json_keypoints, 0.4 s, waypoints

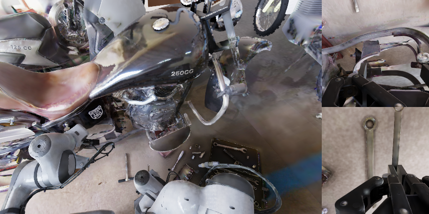R 170 22 74, 3 -1 -100, 1 100 -1, 10. L 353 313 404, 48 0 -88, -1 100 0, 89. Camera -48 -56 1146, 64 -2 -76, -5 -100 -1
{"right": {"points": [166.5, 22.4, 193.9, 169.8, 6.8, 74.1, 170.2, 36.7, 73.9]}, "left": {"points": [294.9, 312.8, 508.6, 352.4, 367.6, 403.5, 353.4, 258.8, 403.6]}}

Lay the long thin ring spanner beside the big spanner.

{"right": {"points": [164.9, 35.6, 141.7, 165.2, 25.7, 21.7, 165.5, 45.7, 21.7]}}
